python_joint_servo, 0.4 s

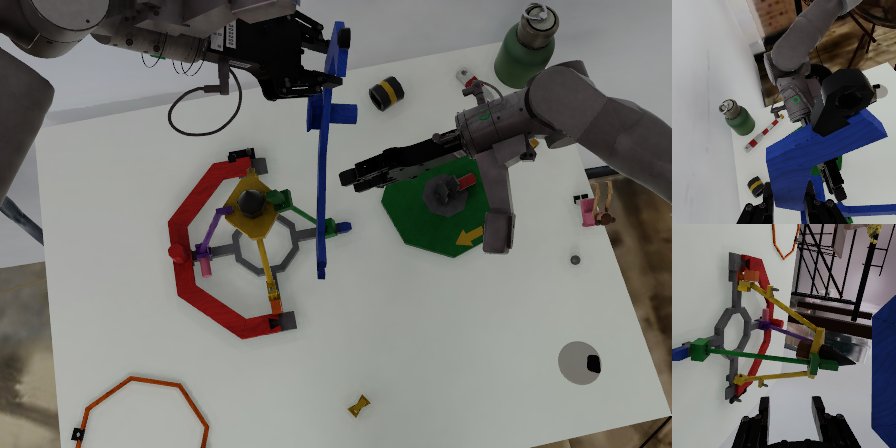R joints 71 48 -87 -74 -52 -59 -19, 460 -59 170, 0 92 -40, -12 40 91, 40. L joints -107 27 102 -63 -66 5 -67, 513 -36 362, -6 -81 -58, -95 22 -22, 26. Camera 156 33 960, 31 -6 -95, -21 -98 0
right.servo_j([1.245, 0.830, -1.516, -1.290, -0.904, -1.029, -0.329])
right.gripper.move(0.040)
left.servo_j([-1.862, 0.470, 1.775, -1.105, -1.147, 0.091, -1.163])
left.gripper.move(0.026)

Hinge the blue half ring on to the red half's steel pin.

right.servo_j([1.305, 0.831, -1.614, -1.292, -0.887, -0.999, -0.372])
left.servo_j([-1.510, 0.637, 1.727, -1.121, -1.316, -0.187, -1.030])
left.gripper.move(0.000)
